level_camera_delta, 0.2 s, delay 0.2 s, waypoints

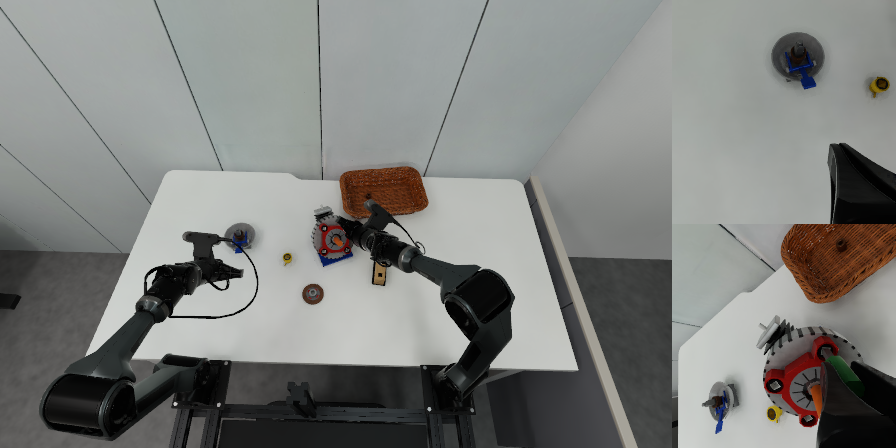R 64 853 506, -27 70 66, 78 56 -28, 18. L -294 841 381, 5 86 50, 99 1 -10, 0. Camera 1014, 1 85 52, 100 -2 0

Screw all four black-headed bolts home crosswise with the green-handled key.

R503493491514463462482 L500500500500500502500
